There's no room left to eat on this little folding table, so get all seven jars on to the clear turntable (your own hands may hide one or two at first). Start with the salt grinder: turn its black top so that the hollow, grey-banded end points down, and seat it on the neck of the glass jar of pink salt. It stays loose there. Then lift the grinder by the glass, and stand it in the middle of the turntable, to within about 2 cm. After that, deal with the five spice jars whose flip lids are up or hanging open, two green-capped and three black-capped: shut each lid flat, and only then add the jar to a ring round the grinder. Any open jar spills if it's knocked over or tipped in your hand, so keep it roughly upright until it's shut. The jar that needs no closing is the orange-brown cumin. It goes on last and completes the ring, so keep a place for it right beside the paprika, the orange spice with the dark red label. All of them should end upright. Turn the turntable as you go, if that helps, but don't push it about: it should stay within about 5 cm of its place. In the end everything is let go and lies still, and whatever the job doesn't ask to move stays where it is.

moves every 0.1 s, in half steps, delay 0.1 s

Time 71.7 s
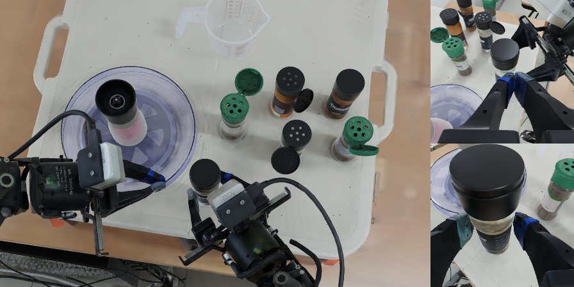C573 R494701301448535578584502555038e542658218 L483685295590540516518499402000e403632258

R458478515 L448504514500488502500
R460478516 L448504514502488502500
R450478520500498498490 L435498514502486500500
R435466522 L418504517501484504500
R460476516 L445504513501490504500
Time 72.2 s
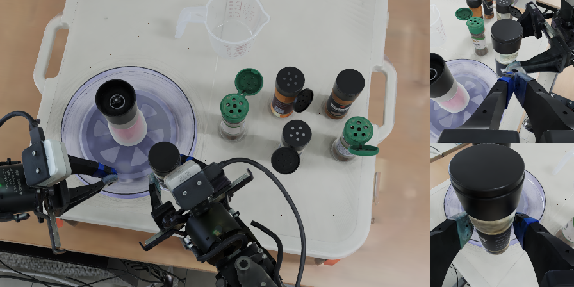C573 R479694306446534577582502557038e534661222 L466686298588540527530498405000e398624254

R462494514502498502490 L449502512500490502500
R454508517 L435498514502486500500
R442508519500496500490 L419504515501484504500
R462504514 L445504511501490504500
R487526508 L476504504
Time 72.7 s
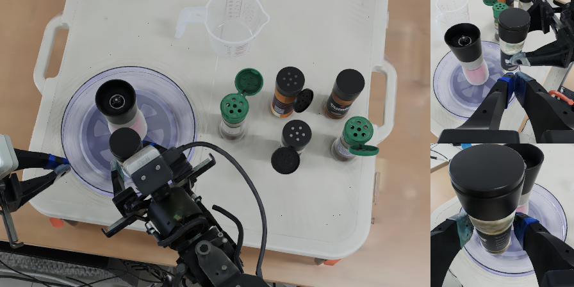C573 R468694309443533576580503559038e528662228 L451686301584541536539500408000e396619253

R499544504 L494502501
R500554500e502500524
R498540500e504500526
R500530502
R502528502
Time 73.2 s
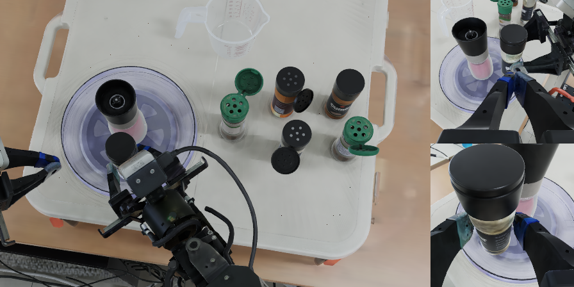C573 R467702310443532576580502559038e526662232 L451686301584541536540500408000e396618253

R502520500
R500514500
R500514500
R500512502e506498515
R500514500e509498517
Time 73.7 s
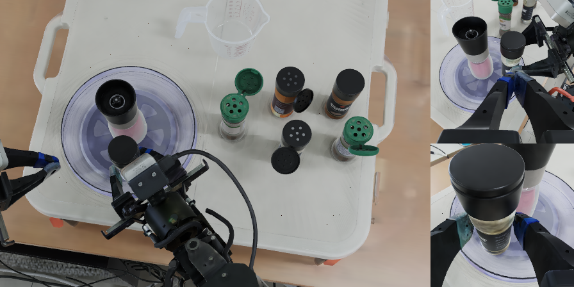C573 R467706310444532576581503559038e525662234 L451686301584541536540500408000e396618253

R502516500
R504514501
R506512501
R502504502
hold
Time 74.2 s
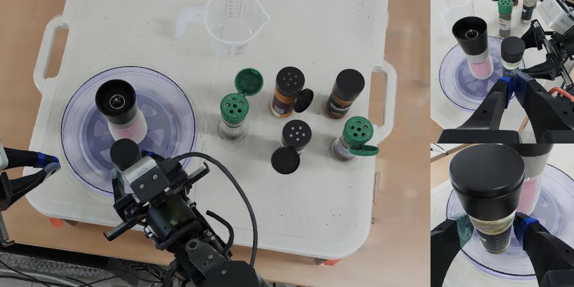C573 R468708310444533576581502559038e526662236 L451686301584541536540500408000e396618253

hold
hold
R500500500500500500516
R500500500500500500516
R500502500500500498514
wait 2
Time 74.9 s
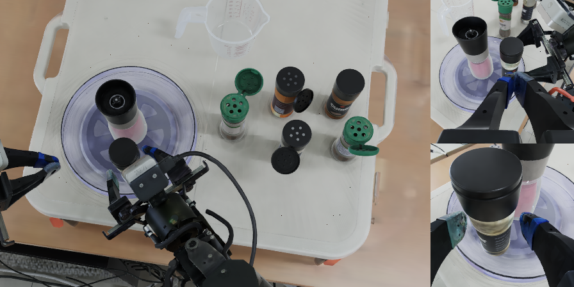C573 R467708310444532576581502559052e527662235 L451686301584541536540500408000e396618253

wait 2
R511490482
R523480466
R531478455
R533482450
R539478451494504499508
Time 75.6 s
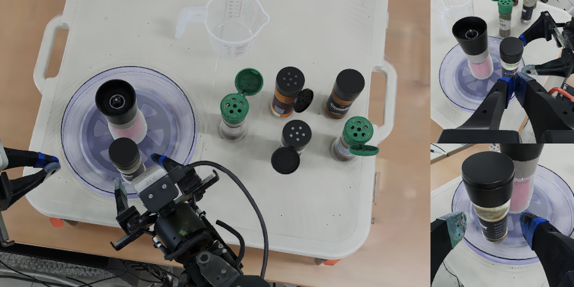C573 R473703304444533576581501559052e533661229 L451686301584541536540500408000e396618253

R549476452492508499508
R552474455492508499500
R552482486483516497500
R549486513475526494500
R544482534475530496500
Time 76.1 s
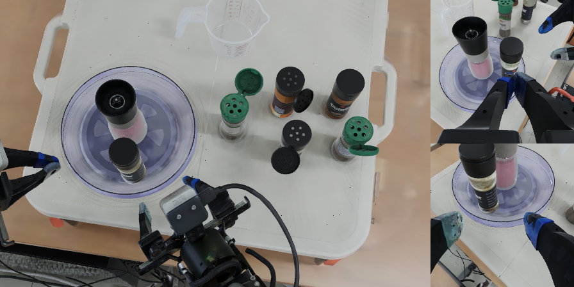C573 R483700297452543576586504551060e541659221 L451686301584541536540500408000e396618253

R536484539475530496500
R535486543475530496500
R534480549477528496500
R536482551477528496500
R534480551479530495500
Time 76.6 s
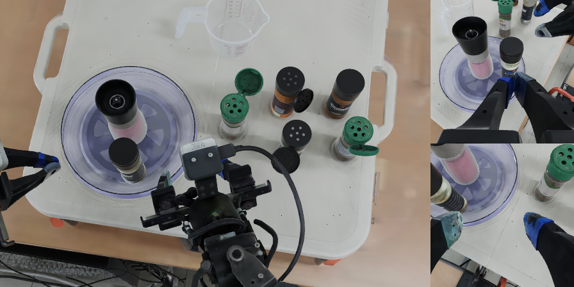C573 R493698306476567571597509524060e537661227 L451686301584541536540500408000e396618253

R534482551479530493500
R536482549477528494500
R526488534487518496500
R521488533491516497500
R524496527485518496500
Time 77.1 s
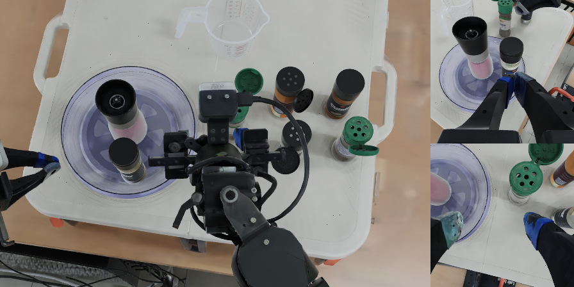C573 R499695315491578562600507505060e532661238 L451686301584541536540500408000e396618253

R525488532487520496500e474494541
R516490522493512497500e479496523
R510496515492510499500
R514500512490510498500
R517494518493510497500
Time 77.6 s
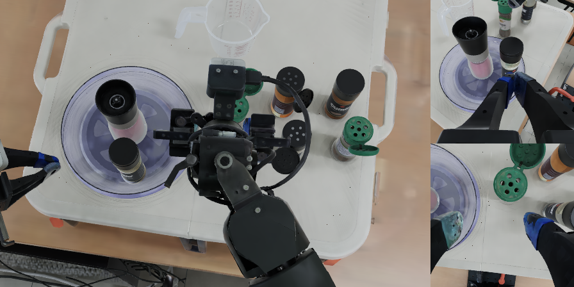C573 R503694319500584554600504493060e528660245 L451686301584541536540500408000e396618253

R515494516493510497500
R515496516493510497500
R513496516494510499500
R512496512494508499500
R509498507
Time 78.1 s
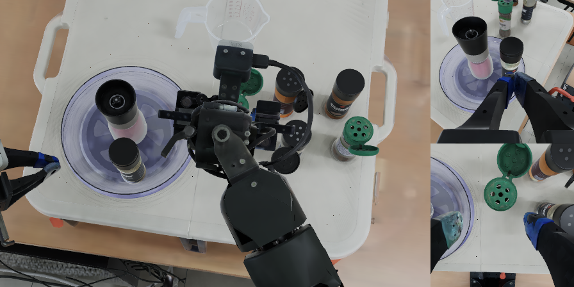C573 R505693322505588548599502486060e526659251 L451686301584541536540500408000e396618253

R507498503
R504500501
R504500501
R504500501
R504500501
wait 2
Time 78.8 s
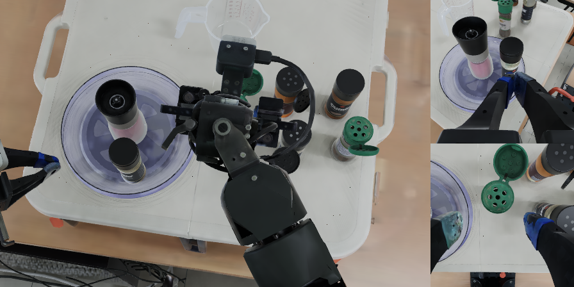C573 R506693323506588547599501485060e526658252 L451686301584541536540500408000e396618253

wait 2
R503524508
R504548515
R506560515
R504556514
R502546516
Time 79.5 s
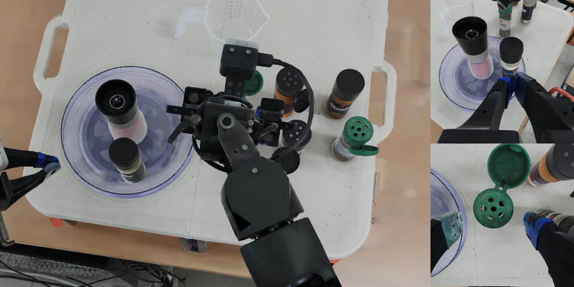C573 R508703326507588548599501484060e524658253 L451686301584541536540500408000e396618253

R501538516
R500520510500500500460
R498506502500500500460
R498500502500500502460
R498498502500498502465
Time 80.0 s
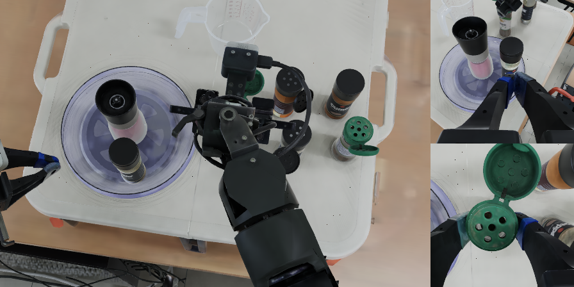C573 R508708328507588547599500484036e523657254 L451686301584541536540500408000e396618253

R498498502500498502465
R498498502502500500465
R500490500
R500482500
R486486474
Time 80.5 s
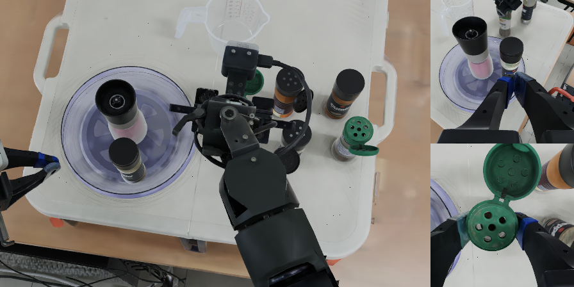C573 R507706328506588547599502483036e523658253 L451686301584541536540500408000e396618253

R475496445e514518459
R470506436e511518456
R471508434498494500490
R471502434500494500490
R474504437498494500490
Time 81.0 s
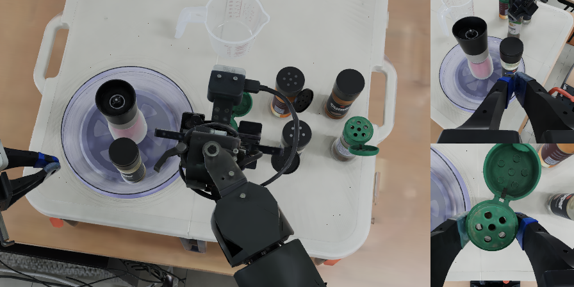C573 R502705316506587548599501484036e525660245 L451686301584541536540500408000e396619253

R482504450498484500490 L524502482501500496540
R490502461500476500490e508508458 L549506464503502491540
R494502460500474500490e510506458 L565508451502504488540
R497504468498476500490 L565508451502504488540
R505502481498474500490 L564506454502504488540
